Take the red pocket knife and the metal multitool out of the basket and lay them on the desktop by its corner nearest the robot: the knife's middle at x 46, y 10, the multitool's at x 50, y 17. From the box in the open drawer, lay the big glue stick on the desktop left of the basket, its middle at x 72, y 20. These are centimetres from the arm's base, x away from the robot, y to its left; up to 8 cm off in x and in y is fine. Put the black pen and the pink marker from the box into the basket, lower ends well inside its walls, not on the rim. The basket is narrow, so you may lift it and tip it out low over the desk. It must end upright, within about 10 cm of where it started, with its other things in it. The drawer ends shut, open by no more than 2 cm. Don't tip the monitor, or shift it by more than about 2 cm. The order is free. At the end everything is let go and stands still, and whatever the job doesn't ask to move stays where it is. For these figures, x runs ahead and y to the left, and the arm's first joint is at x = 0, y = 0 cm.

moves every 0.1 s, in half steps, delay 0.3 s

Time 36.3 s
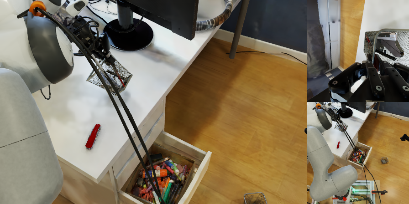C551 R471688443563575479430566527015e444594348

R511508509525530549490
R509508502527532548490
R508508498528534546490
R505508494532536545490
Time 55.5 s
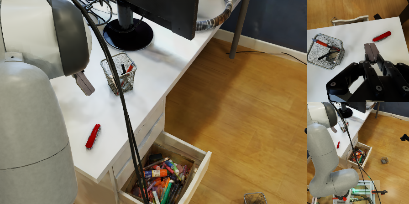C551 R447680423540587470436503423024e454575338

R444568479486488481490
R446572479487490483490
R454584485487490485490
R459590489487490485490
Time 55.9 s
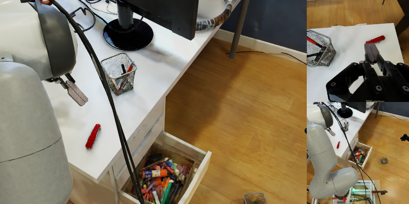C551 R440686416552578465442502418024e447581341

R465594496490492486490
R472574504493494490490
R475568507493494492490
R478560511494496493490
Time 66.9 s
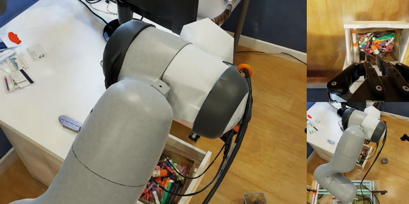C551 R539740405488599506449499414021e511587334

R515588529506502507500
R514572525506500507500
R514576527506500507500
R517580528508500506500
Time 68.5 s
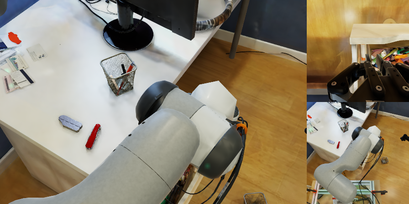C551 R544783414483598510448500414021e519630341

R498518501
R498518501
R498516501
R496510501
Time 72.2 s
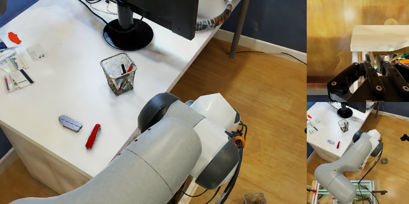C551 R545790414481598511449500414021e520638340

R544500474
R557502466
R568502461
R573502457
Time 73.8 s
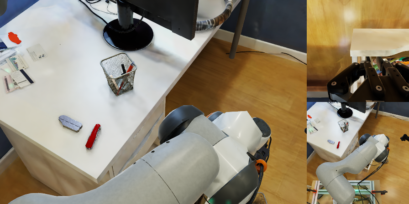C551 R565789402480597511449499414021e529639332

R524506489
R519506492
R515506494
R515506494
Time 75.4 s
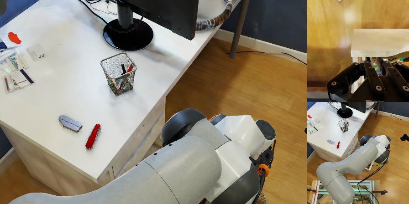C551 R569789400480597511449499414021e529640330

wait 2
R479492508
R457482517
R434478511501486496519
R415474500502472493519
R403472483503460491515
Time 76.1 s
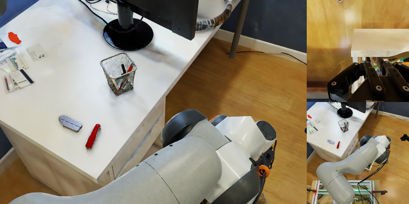C551 R569790400481597511449500414021e529640330

R400468467506452492506
R401464454506450492500
R401462448506448492500
R403460448506448492500
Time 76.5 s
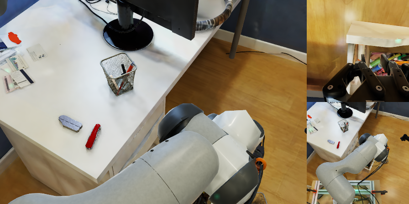C551 R561790400483598509462502408040e528637332

R410460450506450492500
R427460459505462494500
R438466466505468494500
R446470474503472495500
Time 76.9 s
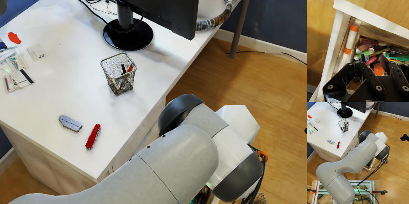C551 R550790394486599508488506401039e528631333

R450472479503474495500
R460474485503482495500
R464478492503488495500
R470480497501494496500
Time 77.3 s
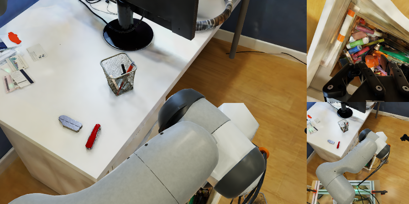C551 R542790390486599507505508400039e528627333

R471484500
R471486502
R470488505
R472490504
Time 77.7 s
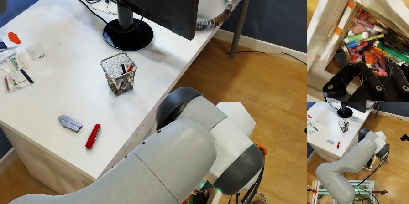C551 R539790388487599507511508401039e527627334

R476490503
R480488502
R482488501
R484488503
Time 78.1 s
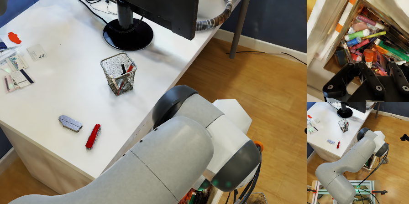C551 R537790389487599506513507401039e526627335

R484488503
R482488503
R482488503
R482488503
R482488503
R482488503
R484488501
R489488499
R498486499
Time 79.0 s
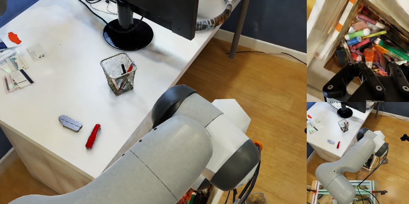C551 R536791389488599506513508401039e526627335

R502486499
R504486499
R501488498
R501488498
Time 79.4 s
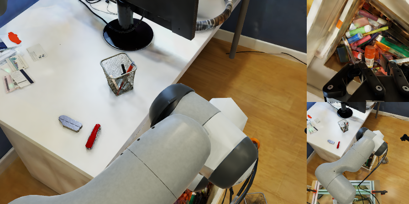C551 R534791389488599507512509401039e525627336

R501488498
R501488498
R501488498
R501488498
R499490498
R499492498
R499496498
hold
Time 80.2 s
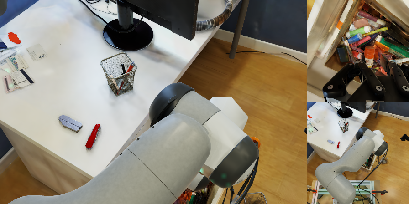C551 R535790389488599507512508401039e525626336

hold
hold
hold
hold
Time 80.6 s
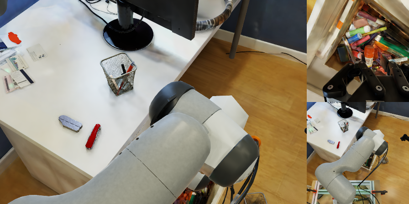C551 R535789389488599507512508401039e525625336

R497516503501502502500
R493530504
R493530504
R492540507501502502500
R495546510
R498542513
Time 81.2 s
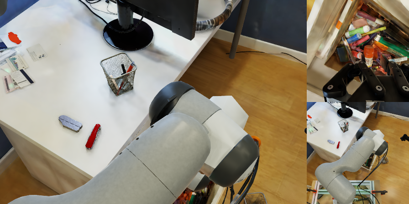C551 R534789388488599507511508401039e525625336

R498544515
R500542515
R500542515
R502536512
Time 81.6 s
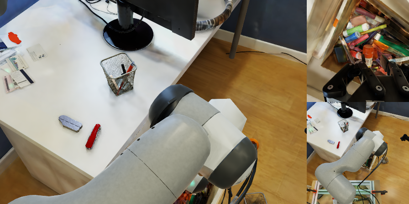C551 R533792388487599506511508401039e525627336

R502536512
R502536512
R502538512
R502534512
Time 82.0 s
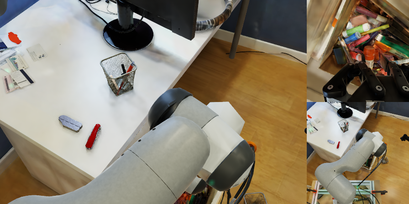C551 R533795388487599506510508401039e525630337

R501530510
R501526510
R501522510
R503520510
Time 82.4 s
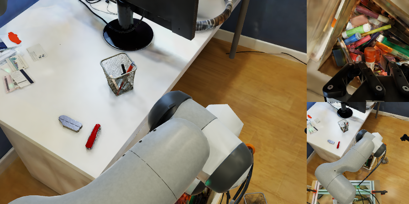C551 R533797388487599506510508401039e524633337

R503520510
R502520508
R500520508
R500520506
R500520506
R500520506
R500520506
R500520506
R500520506
R500514506
R502508506
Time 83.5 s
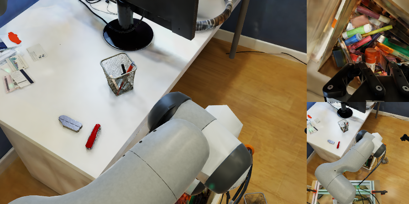C551 R533798389487599507510508401039e524634337

R502502506
R501500504
hold
hold
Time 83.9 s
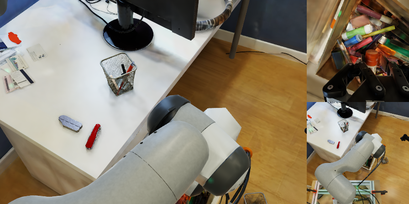C551 R533800389488599507510508401039e524636337

hold
R499500502500502500461
R499500502500502500461
R498500501500500500465
R498502499500500500473
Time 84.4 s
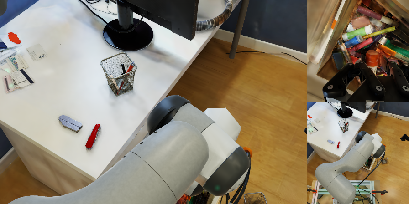C551 R533800389488599507510508401038e524636337

R498500499500500500473
R498500499500500500473
R498500499
R498500499
R498500499
R498500499
R499500498
R499500498
R499500498
R499500498
R499500498
R499500498
R499500498
R499500498
R499500498
R499500498
R499500498
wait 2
R499478498
R500454500
R500418500500506500490
R502384501500514500490
R504346499500524500490
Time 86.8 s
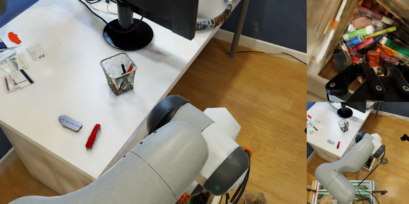C551 R533800390488599507509509401028e524635337

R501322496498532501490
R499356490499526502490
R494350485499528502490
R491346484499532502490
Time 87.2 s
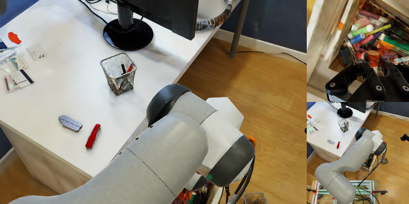C551 R533791391489599509504509401028e524628337

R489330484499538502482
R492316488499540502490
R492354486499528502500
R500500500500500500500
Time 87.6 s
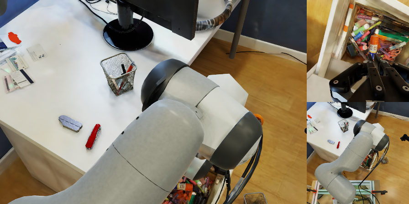C551 R534770392491599510487509401007e522608336

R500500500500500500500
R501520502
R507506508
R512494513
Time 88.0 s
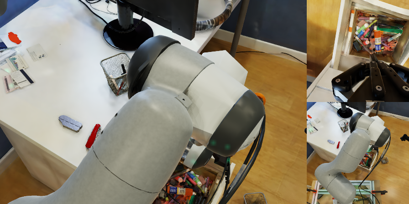C551 R534755392493599512475510404000e518593333

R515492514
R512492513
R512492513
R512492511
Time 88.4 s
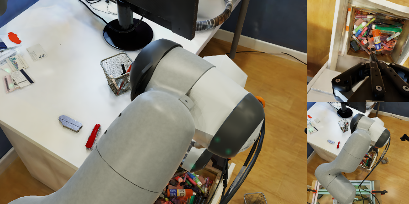C551 R533757391492599512475510404000e519596333

R514518504501492498540
R514542498502484499540
R516570489502476499537
R519590486502472499527
R522590489504472499518
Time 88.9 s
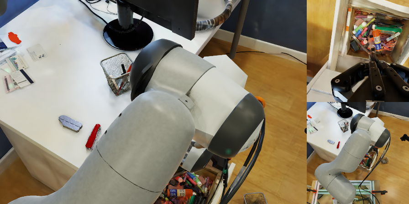C551 R533758391492599512476509403008e519597333

R523586493504472499509
R522574498504474499500
R521562502504478499500
R523550506506480498500
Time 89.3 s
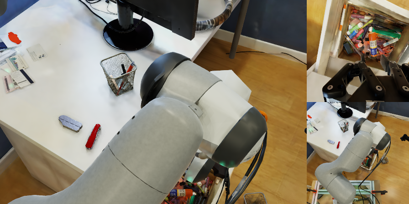C551 R533769386490599509487508401041e523605334

R521540506506482498500
R519526509506486498500
R519522509504488499500
R517518509504490499500
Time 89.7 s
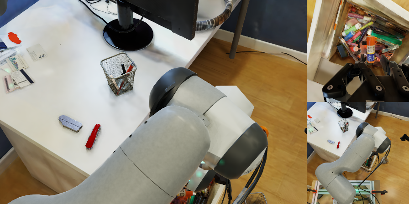C551 R534779384489599508496508400041e526614334

R517518507504490499500
R516518506504490499500
R518518503504488499500
R518518503504490499500
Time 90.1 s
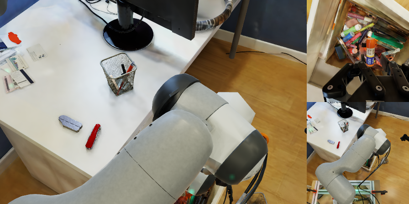C551 R534782384489599508499508400041e527617334

R516512506504490499500
R517508507504492499500
R516502510504494499500
R516500510504494499500
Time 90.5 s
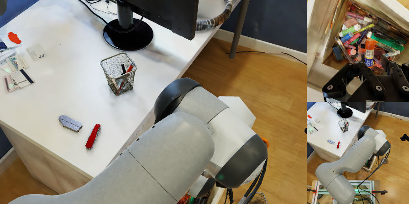C551 R534785383489599508502508400041e527620334

R516498510504494499500
R514498511
R513498509
R513498509
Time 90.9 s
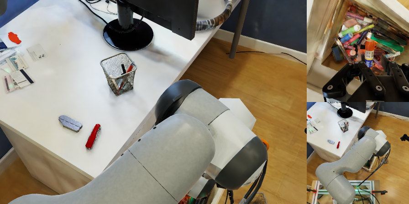C551 R535786383489599508503509400041e528621333

R513498509
R513498509
R513498509
R511500507
R506500507
R502500506
R497500505
R495500506
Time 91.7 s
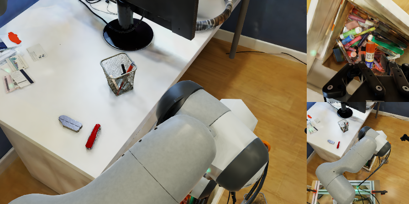C551 R536786383489599509505509401041e528621333

R495500506
R495500506
R495500506
R495500504
R497500503
R498498501
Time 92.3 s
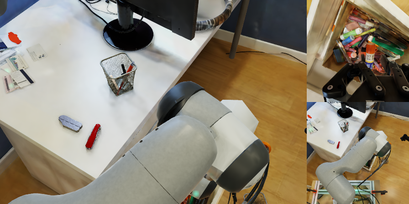C551 R537786384489599509505510401041e528622333

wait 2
R489514497496500499500
R475530495493500498500
R465546494490500495500
R462554492489500493500
R474546495491502492500
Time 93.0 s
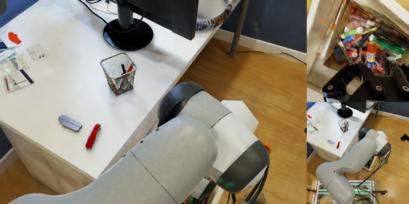C551 R536786384489599510505510401041e528622332

R487540500493504492500
R498536501496506493500
R508526500496506493500
R511524501498506494500
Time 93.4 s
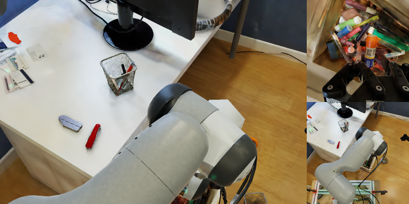C551 R529793383489599505508506400041e524627337

R511524501498506494500
R509524502498506494500
R507520502498506494500
R507520502499506496500
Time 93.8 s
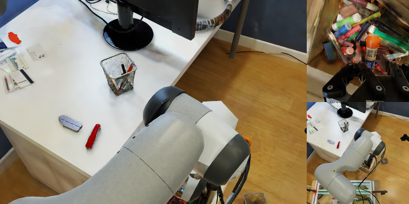C551 R528797383490599504508505400041e522631339

R507520502499506496500
R507520502499506496500
R507518502499506496500
R507512502499504496500
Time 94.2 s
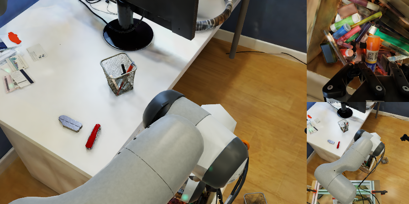C551 R528800383490599504507505400041e522633339

R507508502499504496500
R506504500499504496500
R504502501499504496500
R504502501499504496500
